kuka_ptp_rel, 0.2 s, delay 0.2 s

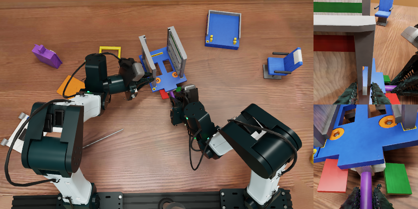R joints 38 111 25 58 9 22, 336 -26 29, 78 40 -48, 31 -92 -26, 11. L joints -6 108 46 28 61 30, 379 56 121, 30 -92 -27, -95 -31 0, 12. Camera 18 46 899, 33 -1 -95, -3 -100 0

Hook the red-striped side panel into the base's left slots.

R: PTP_REL {A1 -0.10, A2 -0.10, A3 0.07, A4 -0.53, A5 -0.32, A6 -0.07}
R: GRIP(23.8)
L: PTP_REL {A1 0.04, A2 0.35, A3 0.19, A4 0.76, A5 0.29, A6 -0.29}
L: GRIP(33.2)
